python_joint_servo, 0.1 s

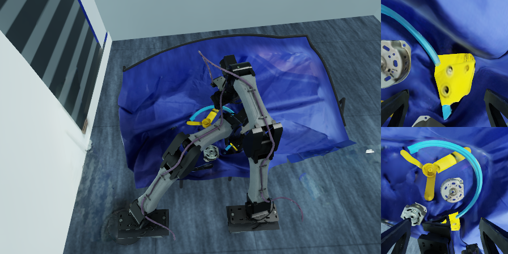R joints 11 122 131 -87 -2 -16, 435 -137 227, 19 8 -98, 46 -89 2, 75. L joints -53 136 116 -50 1 3, 332 -200 78, 20 -28 -94, -82 -57 -1, 81. Camera -129 33 992, 51 -2 -86, -5 -100 -1
right.servo_j([0.193, 2.138, 2.283, -1.511, -0.038, -0.278])
right.gripper.move(0.075)
left.servo_j([-0.917, 2.366, 2.024, -0.878, 0.012, 0.059])
left.gripper.move(0.081)

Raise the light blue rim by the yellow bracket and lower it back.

right.gripper.move(0.074)
left.servo_j([-0.928, 2.387, 2.045, -0.901, 0.022, 0.072])
left.gripper.move(0.080)
